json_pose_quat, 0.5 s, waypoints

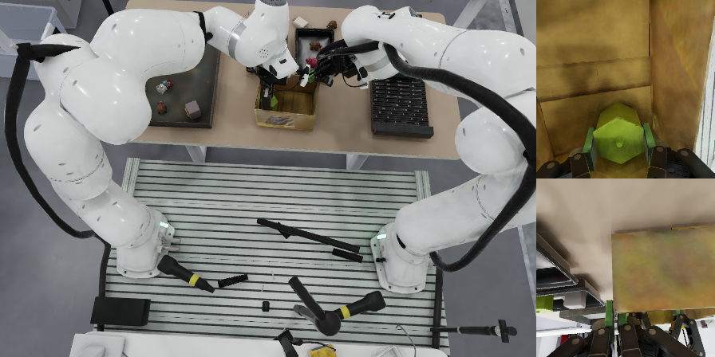R 470 -95 93, 5 64 -77, -100 8 0, 4. L 397 36 47, -22 1 -98, -97 8 22, 49. Camera -203 7 988, 34 1 -94, 5 -100 0
{"right": {"position": [0.470, -0.095, 0.093], "rotation": [0.252, -0.637, 0.691, 0.231], "gripper": 0.004}, "left": {"position": [0.397, 0.036, 0.047], "rotation": [0.076, 0.672, -0.733, -0.078], "gripper": 0.049}}

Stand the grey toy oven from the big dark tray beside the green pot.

{"right": {"position": [0.470, -0.094, 0.093], "rotation": [0.249, -0.641, 0.686, 0.237], "gripper": 0.000}, "left": {"position": [0.398, 0.035, 0.050], "rotation": [0.076, 0.672, -0.733, -0.074], "gripper": 0.064}}
